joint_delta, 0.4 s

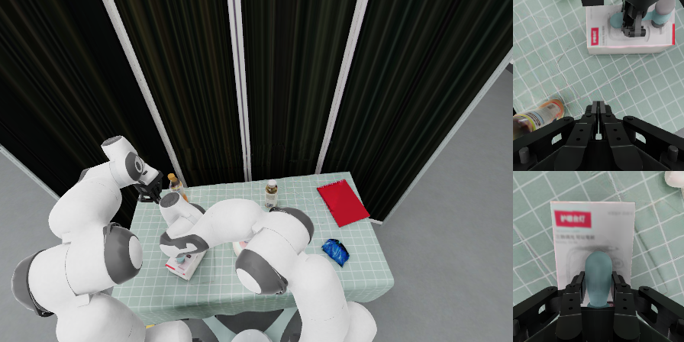R joints 34 29 16 -108 -8 135 36, 406 231 105, -3 1 -100, -45 -90 1, 28. L joints 15 9 -2 -113 -9 114 91, 544 355 247, -9 -17 -98, -88 47 0, 1. Camera -62 -66 1130, 64 -1 -77, -4 -100 -3

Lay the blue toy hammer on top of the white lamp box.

R499503494503477507519472 L504500497501497495502499
